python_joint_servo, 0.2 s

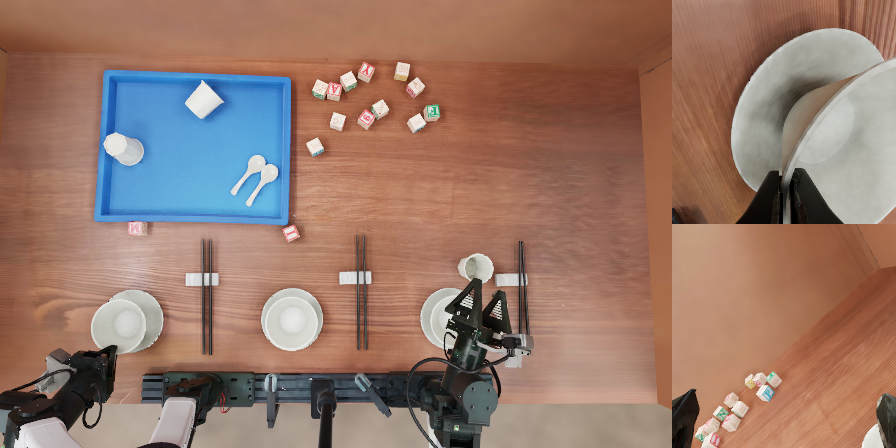R joints -4 0 1 1 15 39, 234 -309 201, 94 -33 1, -25 -73 -63, 91. L joints 84 78 42 -53 24 3, 89 441 69, 42 -3 -91, 90 -14 42, 5. Camera 296 -4 940, 8 -3 -100, 2 -100 3
right.servo_j([-0.072, 0.008, 0.016, 0.014, 0.263, 0.687])
right.gripper.move(0.091)
left.servo_j([1.460, 1.355, 0.727, -0.923, 0.415, 0.045])
left.gripper.move(0.005)

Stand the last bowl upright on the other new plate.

left.servo_j([1.465, 1.403, 0.680, -0.902, 0.449, 0.054])
left.gripper.move(0.000)
